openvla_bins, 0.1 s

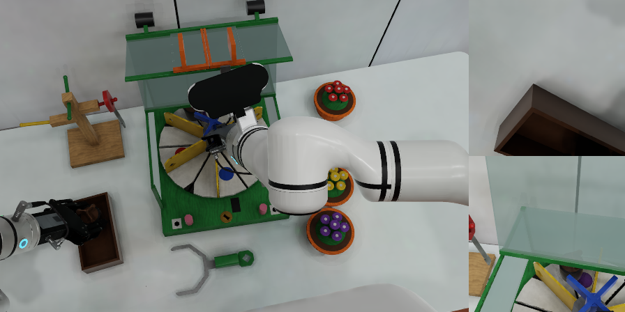R -19 -43 743, -25 -18 95, 92 -35 17, 0. L -250 105 774, 36 -3 93, -76 -59 28, 42. Camera 782, 0 -43 -90

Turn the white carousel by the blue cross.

129 127 129 128 128 128 0 128 128 128 128 128 128 168
